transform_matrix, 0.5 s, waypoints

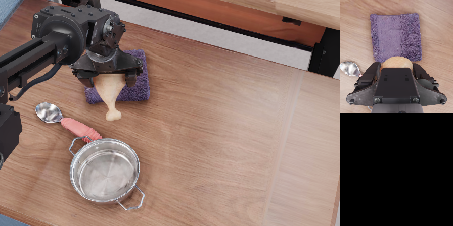R 371 39 80, 23 9 -97, 38 -92 0, 51. Camera 29 -187 620, 50 19 -85, 36 -93 0
matrix: 0.897 0.381 0.227 0.371 0.370 -0.925 0.091 0.039 0.244 0.002 -0.970 0.080; gripper: 0.051

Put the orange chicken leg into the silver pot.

matrix: 0.921 0.365 -0.137 0.265 0.361 -0.931 -0.053 0.004 -0.146 -0.001 -0.989 0.076; gripper: 0.010
